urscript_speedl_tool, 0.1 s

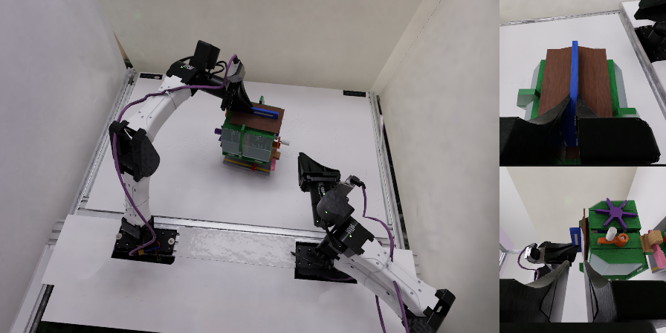R 169 652 373, 0 1 100, -1 100 -1, 20. L 17 635 541, 94 24 -25, -26 -1 -97, 8. Camera 922, 2 88 47, 100 -2 0

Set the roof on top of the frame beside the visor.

speedl(in_tool([0.000, 0.000, 0.000, 0.00, 0.00, 0.00]), a=5) # right
rq_move(197) # right
speedl(in_tool([-0.011, -0.004, -0.023, 0.00, 0.00, 0.00]), a=5) # left
rq_move(255) # left
